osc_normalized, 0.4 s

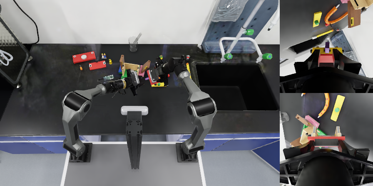R 406 -136 206, 36 30 -88, -85 -28 -44, 58. L 398 -42 157, 47 -77 -43, 86 28 43, 29. Camera -199 -12 1038, 50 -2 -87, -1 -100 2

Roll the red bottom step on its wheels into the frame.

[0.000, 0.000, 0.000, 0.000, 0.000, 0.000, 0.61, 0.070, -0.066, -0.049, -0.002, -0.001, 0.025, 0.36]
